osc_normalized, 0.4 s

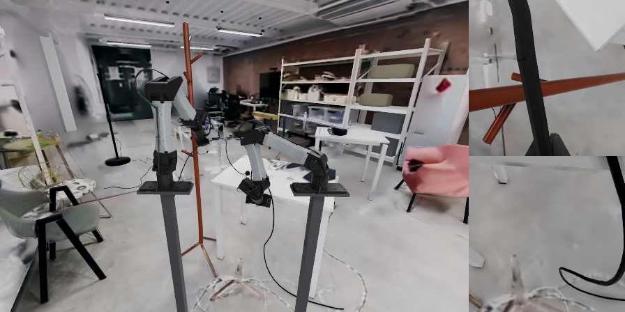R 289 -106 760, 74 -18 -65, -25 -97 -3, 90. L 410 218 1069, 73 -4 -68, -65 -32 -68, 4. Camera -741 4 1407, 94 3 -34, 3 -100 0

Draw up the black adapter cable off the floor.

[-0.164, -0.116, -0.210, -0.237, -0.100, -0.152, -0.94, 0.113, 0.202, 0.125, 0.117, 0.046, -0.086, 1.00]
